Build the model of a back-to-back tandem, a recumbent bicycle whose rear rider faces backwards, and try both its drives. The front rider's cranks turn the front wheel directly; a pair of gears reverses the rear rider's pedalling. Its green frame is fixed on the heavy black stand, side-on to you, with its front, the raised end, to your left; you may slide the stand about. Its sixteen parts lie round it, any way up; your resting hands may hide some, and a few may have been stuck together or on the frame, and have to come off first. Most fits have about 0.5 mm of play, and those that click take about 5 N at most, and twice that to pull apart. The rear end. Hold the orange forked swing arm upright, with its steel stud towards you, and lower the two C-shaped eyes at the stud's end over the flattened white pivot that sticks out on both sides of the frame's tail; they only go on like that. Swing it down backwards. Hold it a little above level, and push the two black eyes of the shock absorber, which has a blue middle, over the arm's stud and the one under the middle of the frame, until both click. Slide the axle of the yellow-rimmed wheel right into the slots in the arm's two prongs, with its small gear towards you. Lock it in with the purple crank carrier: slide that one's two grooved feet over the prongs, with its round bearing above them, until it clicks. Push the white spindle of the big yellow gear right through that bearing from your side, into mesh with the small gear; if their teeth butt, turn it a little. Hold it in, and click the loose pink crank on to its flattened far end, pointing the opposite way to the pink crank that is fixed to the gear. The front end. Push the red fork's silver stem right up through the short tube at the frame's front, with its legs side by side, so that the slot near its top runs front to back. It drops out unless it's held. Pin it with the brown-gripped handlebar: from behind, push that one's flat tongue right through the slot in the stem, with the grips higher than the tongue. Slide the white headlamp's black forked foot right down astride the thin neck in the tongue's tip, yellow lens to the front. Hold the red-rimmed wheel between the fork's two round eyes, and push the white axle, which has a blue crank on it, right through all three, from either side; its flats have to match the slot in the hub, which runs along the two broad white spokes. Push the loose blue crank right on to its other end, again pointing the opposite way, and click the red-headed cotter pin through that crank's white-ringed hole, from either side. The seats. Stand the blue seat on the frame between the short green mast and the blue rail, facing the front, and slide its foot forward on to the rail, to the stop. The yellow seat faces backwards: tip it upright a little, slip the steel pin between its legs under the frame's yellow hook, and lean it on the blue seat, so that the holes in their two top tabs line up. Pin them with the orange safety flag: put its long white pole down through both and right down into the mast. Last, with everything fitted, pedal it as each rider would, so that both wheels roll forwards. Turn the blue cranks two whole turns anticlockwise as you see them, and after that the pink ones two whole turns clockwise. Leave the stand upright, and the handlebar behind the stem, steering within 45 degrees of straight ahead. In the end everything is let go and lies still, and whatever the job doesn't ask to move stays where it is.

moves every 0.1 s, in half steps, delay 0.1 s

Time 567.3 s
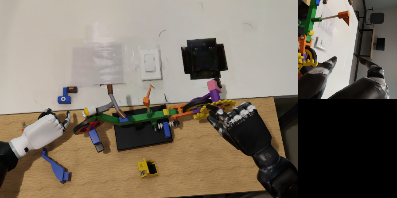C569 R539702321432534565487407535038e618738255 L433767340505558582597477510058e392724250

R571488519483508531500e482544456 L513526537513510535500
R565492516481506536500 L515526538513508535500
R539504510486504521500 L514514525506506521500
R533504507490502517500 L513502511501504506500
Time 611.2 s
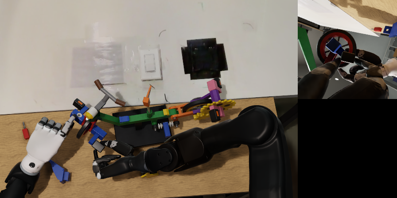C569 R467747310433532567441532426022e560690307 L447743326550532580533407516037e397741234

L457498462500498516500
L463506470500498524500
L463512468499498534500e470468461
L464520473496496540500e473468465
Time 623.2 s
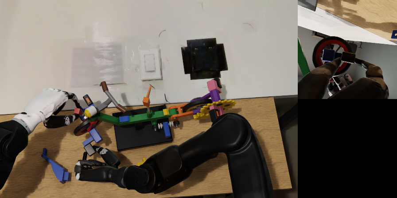C569 R461751308457539582421527446022e548697305 L455735332564576501516486598014e394723254

L498508504
L498506502
L498504500
hold
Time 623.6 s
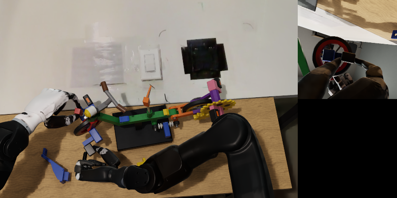C569 R461751308457539582421527446022e548697305 L455736332564576501516486598014e395724254

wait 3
L500510502
L500518504
L502522502
L500520500
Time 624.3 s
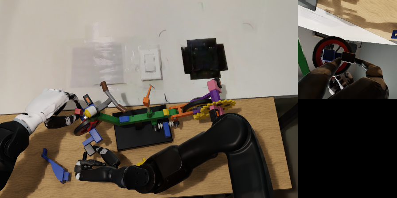C569 R461751308457538582421527446022e548697305 L455738332564576501516485598014e395724253

L500518500
L500514500
L500514500
L500518498
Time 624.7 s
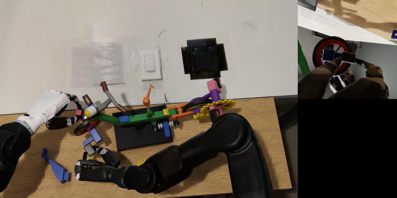C569 R461751308457538582421527446022e548697305 L455740333565576501516485598014e395726253

L500516498
L500510498
L500508498
L500508498
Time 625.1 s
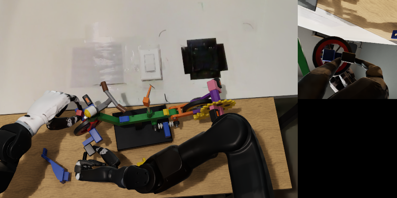C569 R461751308457538582421527446022e548697305 L455741333565576502516484597014e395726253

L500508498
L500508498
L500506500
L500506500
L500506498
L500504498
L500504498
L500504498
L500504498
L500504500
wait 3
R500498500 L500492500502498498492
R498498500 L500482500504496496492
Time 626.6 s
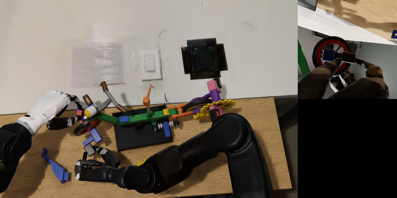C569 R461751308457538582421527446022e548697305 L455741333565576502516484597014e396727252

L500482500504498496529
L500484500504500498529
L500484502504500498516
L500484504504500498505
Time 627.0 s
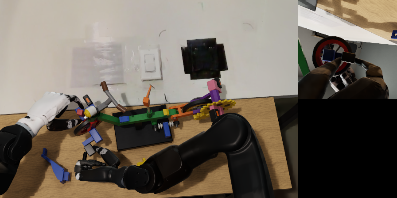C569 R461751308457539582421527446022e547697305 L455742332565576503514484598029e395727252

L500482504
L500482504
L500484504
L500488502
L500492502
L500496500
hold
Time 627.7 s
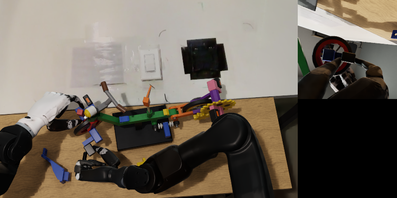C569 R461751308457539582421527446022e547697305 L455741332565576503514484598030e395727252

L484482500
L472466499
L462458500
L462460502
L468468503
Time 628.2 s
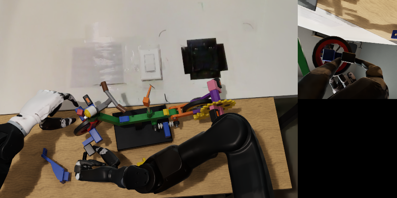C569 R461751308457539582421527446022e547697305 L450735332566575503515484598030e393724251

L480480502
L484484500
L486486499
L484486500
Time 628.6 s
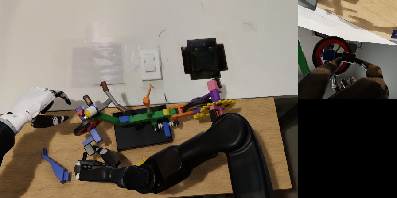C569 R461751308457539582421527446022e547697305 L447732332566575503514483598030e391721251

L484486500
L486486501
L486486501
L488488501
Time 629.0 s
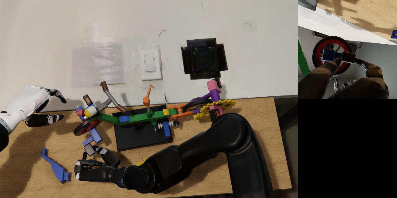C569 R461751308457539582421527446022e547697305 L445729332566575503514483598030e390719250

L492492501
L496496500
hold
hold
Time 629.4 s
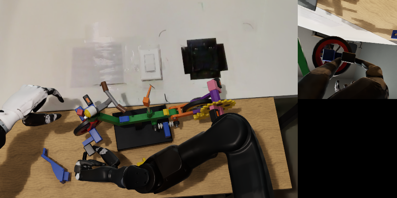C569 R461751308457539582421527446022e547697305 L444728332566575503514483598030e390719250

hold
R492498499496514500490
R482494498494528499490
R476492500492536499490
R476494500492536497490
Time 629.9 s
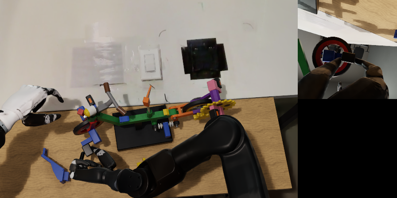C569 R459750308468542585414525455022e542698304 L444728332566575503514483598030e390718250

R476494502492536497490
R474492504494536499490
R482496502498522500522
R492498499500508500522
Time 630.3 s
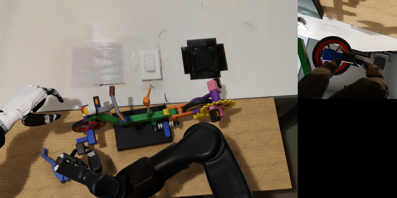C569 R454749309491547588406524477022e532701300 L444728332566575503514483598030e390718250

R500500500500502500513
hold
hold
hold
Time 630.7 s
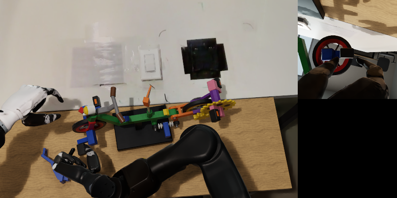C569 R454749309492547588406525478030e530701299 L444728332566575503514483598030e390718250

hold
hold
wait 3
R494490475
R489480451
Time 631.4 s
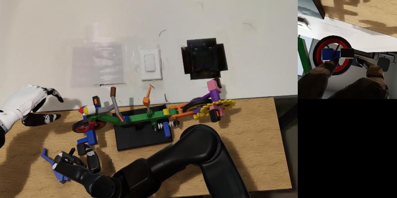C569 R455749310494547588405526480030e530700299 L444728332566575503514483598031e390718250

R492462439490492499500e480460498
R498448438480486500500e497442506
R521428468476494504500
R541422494471504505500
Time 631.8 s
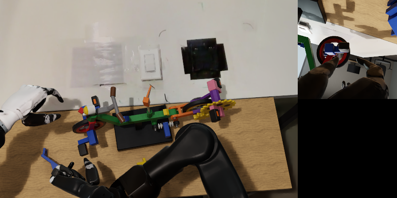C569 R456741297492559580407524473030e530693300 L444728332566575503514483598031e390718250

R554424521471514505500
R559428540475522506500e568428520
R563430554480528504500e569424514
R565424560484532504500
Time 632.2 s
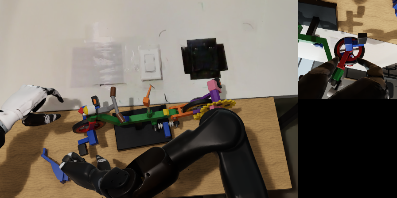C569 R466731300499574567404518479030e540684304 L444728332566575503514483598031e390718250

R564416566485534507500
R568418567487534507500
R572416569489534505500e575424493
R574418567487532505500e574420487
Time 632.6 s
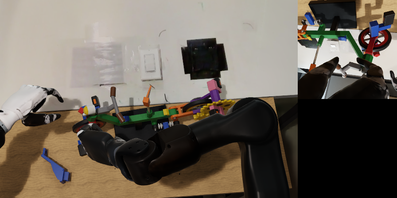C569 R478718309510583555401514498030e553673305 L444728332566575503514483598031e390718250

R564428566491528507500
R555448557493524507500
R544468544493518507500
R533478533493512505500
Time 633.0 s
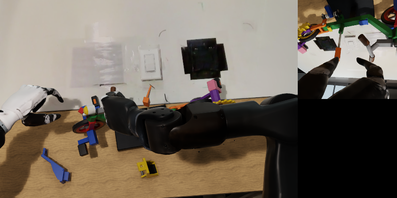C569 R490707321518587546402512515030e564663303 L444728332566575503514483598031e390718250

R524494526493510505500e527486494
R518504524493508505500e520492496
R518508524496508504500
R512506519498506504500
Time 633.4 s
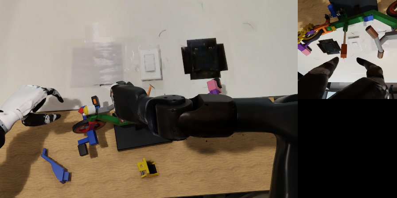C569 R494706325518590541403510520030e569662303 L444728332566575503514483598031e390718250

R509506513496504504500
R509508513496504504500
R509508513496506502500
R509510513496506502500
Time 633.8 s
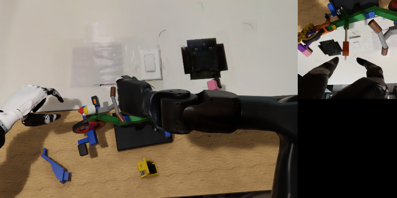C569 R496707328517591538403508523030e571663303 L444728332566575503514483598031e390718250

R505506509
R504504504
hold
hold
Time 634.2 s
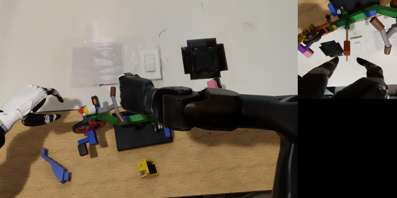C569 R497708329517591537404508525030e571664303 L444728332566575503514483598031e390718250

hold
R501516506
R505528509
R507530511
R507528509
R503522506
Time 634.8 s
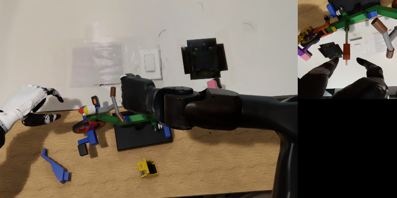C569 R497712330517592536403508525030e572667303 L444728332566575503514483598031e390718250

R503518506
R503516506
R503516506
R503516506
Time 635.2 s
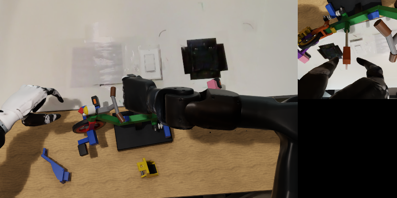C569 R498715331517592536403508525030e573669304 L444728332566575503514483598031e390718250

R501512506
R502506504500500500466
R500502502500500500466
R500502502500498500493
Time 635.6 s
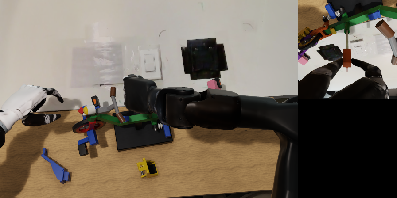C569 R498717331517592536403508525013e573670304 L444728332566575503514483598031e390718250

R500502502500498500493
R500502502500500500493
hold
hold
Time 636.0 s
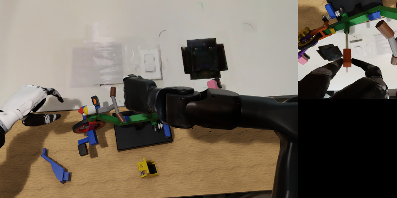C569 R498717332516592536403508524013e573670304 L444728332566575503514483598031e390718250

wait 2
R502490500
R500480500
R498472500
R498468500
R498454498
R498444498
